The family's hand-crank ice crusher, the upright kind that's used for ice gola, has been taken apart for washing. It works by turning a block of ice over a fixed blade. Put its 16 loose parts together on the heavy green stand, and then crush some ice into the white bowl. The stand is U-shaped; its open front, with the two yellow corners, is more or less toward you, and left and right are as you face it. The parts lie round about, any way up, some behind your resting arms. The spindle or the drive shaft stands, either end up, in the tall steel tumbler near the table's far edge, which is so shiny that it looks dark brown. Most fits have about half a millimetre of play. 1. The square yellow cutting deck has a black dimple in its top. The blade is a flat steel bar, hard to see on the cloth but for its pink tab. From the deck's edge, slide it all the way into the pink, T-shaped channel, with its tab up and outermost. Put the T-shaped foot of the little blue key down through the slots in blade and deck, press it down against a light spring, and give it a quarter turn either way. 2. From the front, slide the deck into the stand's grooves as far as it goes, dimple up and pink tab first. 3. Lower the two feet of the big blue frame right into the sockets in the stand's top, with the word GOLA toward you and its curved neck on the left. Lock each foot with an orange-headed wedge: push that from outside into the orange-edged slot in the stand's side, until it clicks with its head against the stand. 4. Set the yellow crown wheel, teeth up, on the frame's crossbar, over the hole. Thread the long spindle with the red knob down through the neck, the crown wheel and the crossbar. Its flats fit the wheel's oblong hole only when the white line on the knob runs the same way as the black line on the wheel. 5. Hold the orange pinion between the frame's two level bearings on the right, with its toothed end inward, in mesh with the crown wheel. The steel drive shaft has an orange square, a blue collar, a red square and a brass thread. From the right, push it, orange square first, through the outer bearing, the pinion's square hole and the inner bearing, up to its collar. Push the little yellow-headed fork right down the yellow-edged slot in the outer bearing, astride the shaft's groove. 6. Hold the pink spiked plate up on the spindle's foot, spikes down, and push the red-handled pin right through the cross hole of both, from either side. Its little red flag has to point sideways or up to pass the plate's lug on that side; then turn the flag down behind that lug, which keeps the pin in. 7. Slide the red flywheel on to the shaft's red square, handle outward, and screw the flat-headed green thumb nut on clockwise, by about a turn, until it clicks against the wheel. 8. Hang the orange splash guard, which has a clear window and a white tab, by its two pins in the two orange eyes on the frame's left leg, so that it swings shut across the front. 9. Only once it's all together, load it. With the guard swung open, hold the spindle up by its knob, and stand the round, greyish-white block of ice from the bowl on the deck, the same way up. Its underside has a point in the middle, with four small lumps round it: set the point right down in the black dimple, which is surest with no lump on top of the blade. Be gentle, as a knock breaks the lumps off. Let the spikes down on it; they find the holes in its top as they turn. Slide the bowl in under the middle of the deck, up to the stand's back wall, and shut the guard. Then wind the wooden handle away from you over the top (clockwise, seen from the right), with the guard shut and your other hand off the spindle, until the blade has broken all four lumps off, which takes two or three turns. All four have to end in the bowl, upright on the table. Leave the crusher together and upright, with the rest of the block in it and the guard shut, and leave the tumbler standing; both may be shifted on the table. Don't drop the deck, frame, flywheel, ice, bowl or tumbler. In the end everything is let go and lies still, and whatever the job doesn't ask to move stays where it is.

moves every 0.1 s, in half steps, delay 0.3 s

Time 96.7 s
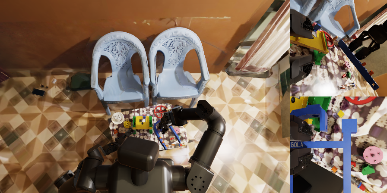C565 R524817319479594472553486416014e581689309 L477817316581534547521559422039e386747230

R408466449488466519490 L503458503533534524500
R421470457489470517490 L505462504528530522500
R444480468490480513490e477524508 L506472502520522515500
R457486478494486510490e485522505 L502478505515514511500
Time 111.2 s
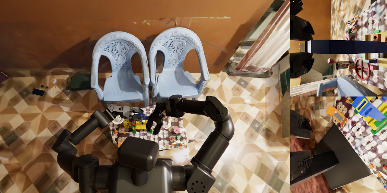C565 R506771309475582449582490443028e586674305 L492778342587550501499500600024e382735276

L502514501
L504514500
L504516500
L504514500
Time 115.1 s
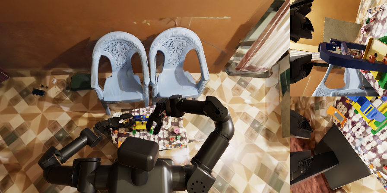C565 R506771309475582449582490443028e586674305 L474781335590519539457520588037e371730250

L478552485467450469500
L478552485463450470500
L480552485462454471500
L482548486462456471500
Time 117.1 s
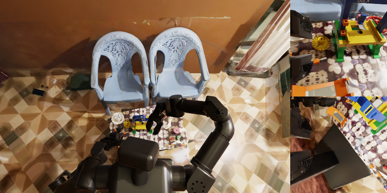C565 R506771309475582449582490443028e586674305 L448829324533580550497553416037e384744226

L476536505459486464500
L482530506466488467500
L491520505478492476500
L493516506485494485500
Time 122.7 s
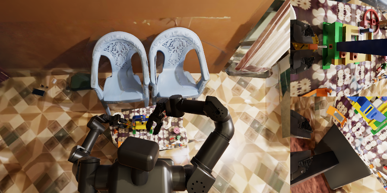C565 R506771309475582449582490443028e586674305 L455839341565576500501500400014e399754264

L504502500
hold
hold
hold
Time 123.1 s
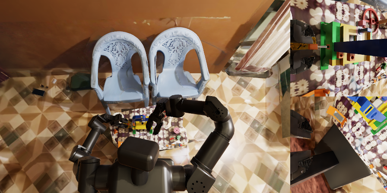C565 R506771309475582449582490443028e586674305 L456839341565576500501500400014e400755265

hold
L504500500
L509498499
L513498499
L513500499
L514502497
L516500498
L512500498
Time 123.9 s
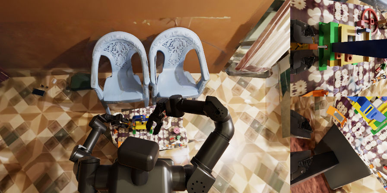C565 R506771309475582449582490443028e586674305 L458839342565576500501500400014e401755265

L513498501
L515500500
L517498501
L517498501
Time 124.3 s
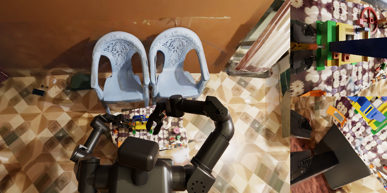C565 R506771309475582449582490443028e586674305 L460839341564577500501499400014e402755265

L517498501
L515498500
L515498500
L517498501
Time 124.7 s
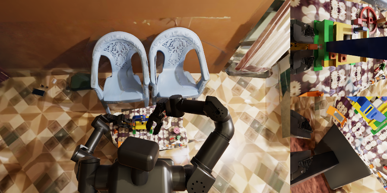C565 R506771309475582449582490443028e586674305 L462840341564577500501499400014e402756265

L515500500
L500500500
hold
hold
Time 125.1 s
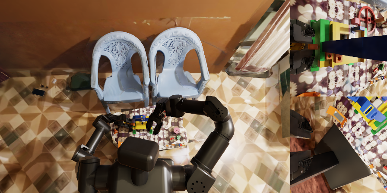C565 R506771309475582449582490443028e586674305 L465839341564577500501499400014e403756265

hold
R505508498491512505500 L500500500500500500516
R510518496484524508500 L500500500500500500516
R518532492475540513500 L491488501500500500514
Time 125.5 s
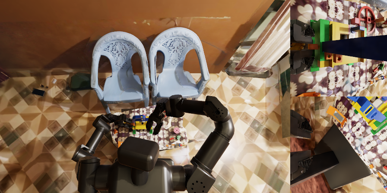C565 R506771309475582449582490443028e586675305 L465839341564577500500500400014e403756265

R519534491469548518500 L480476501500500500506
R526540489467552517500 L468470500
R523540490467552517500 L462472497
R524540488465552516500 L468478498
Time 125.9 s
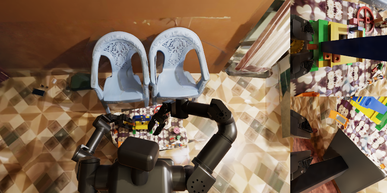C565 R508774308458573446569488429028e593681301 L465838342565576500500500400027e403756265

R524540488464552513500 L475484498
R526540489466554510500 L484492498
R526540489465552507500e541548443 L488498497
R522538488465550507500 L491502496
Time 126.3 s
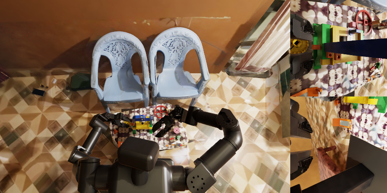C565 R512781307430554452541476412028e604692292 L460832342565576500500500400028e399755263

R521538491465548505500 L491502496
R523538490464548503500 L493502497
R524540488462550502500 L492502499
R524542484461550501500 L494502500
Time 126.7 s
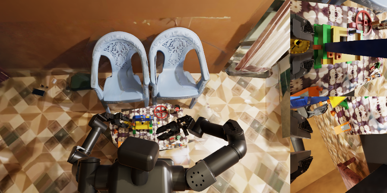C565 R517789306413540471510455411028e611700282 L459831342565576500500500400028e398754263

R524542484460548498500 L494500500
R521536485464540498509 L496500500
R516528487470532499509 L496500500
R517530490464536498507 L496500500
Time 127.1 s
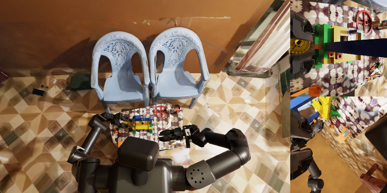C565 R522796306406534495480434428028e615704273 L459832342565576500500500400028e398754263

R522536488458544498500 L496500500
R524540484456544497500e512506461 L496500500
R522540483454542496500 L496500500
R521538487454542496500
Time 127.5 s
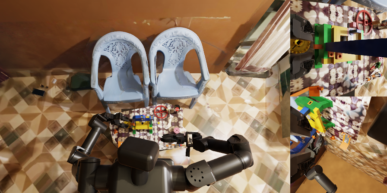C565 R526802305408536513462419455036e618705267 L459832342565576500500500400028e398754263

R521536487454540496500
R523538486452538495500
R523538486451538497500
R523538486451538497500
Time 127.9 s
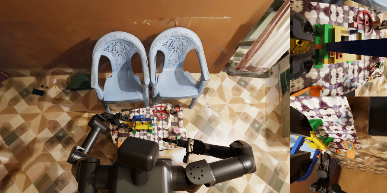C565 R532811303416546528452412497036e619706261 L459832341564576500500500400028e398754263

R523538486451538497500
R522538488451536499500
R522538488450536501500
R523540490452536502500e497512501
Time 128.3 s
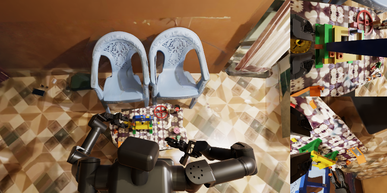C565 R537819301426559532455421542036e620706260 L458832341564576500500500400028e398754263

R526540489452534502500e497516501
R526542489451534504500
R525542491450536505500
R526544489450536505500
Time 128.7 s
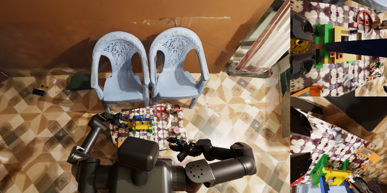C565 R542827299434570528472443577036e620707260 L458832342564576500500500400028e398754263

R528544490452536506500
R525540491458532507500
R525536491465526505500
R518526492474518505500
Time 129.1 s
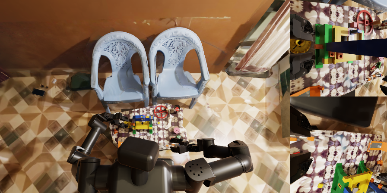C565 R547835297437575519498475597036e618710263 L458832342564576500500500400028e398754263

R511518494481512503500
R503510497491506501500
R500504500e501504492
Re501504492
